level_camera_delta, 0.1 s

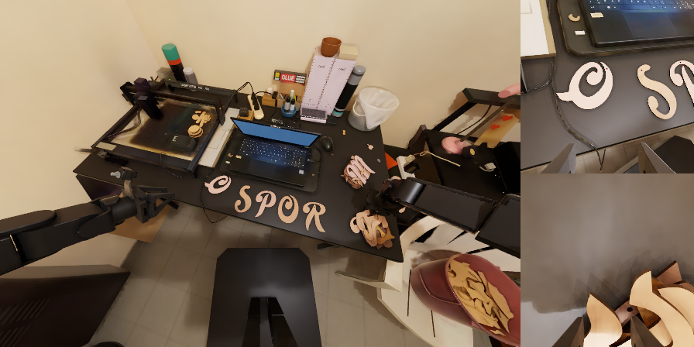R 451 612 186, 6 100 -5, 82 -8 -56, 28. L -284 441 183, 53 58 61, 83 -23 -50, 38. Base. Camera 644, 1 86 50, 100 -1 0

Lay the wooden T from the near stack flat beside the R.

R499502500500500500501 L500500500500500500501 B500500500
